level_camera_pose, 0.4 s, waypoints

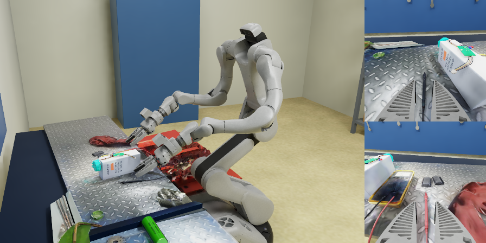R -299 816 1887, -69 54 -48, -57 1 82, 45. L -213 815 1526, -81 54 -23, -27 1 96, 41. Base. Camera 869, 0 34 94, 100 0 0
R425704722431554452443501582045 L447704631419554477473501596041 B500500500

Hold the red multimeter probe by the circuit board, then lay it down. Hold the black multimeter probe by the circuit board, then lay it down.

R418713717431553452443501582045 L439713629418554479475500597043
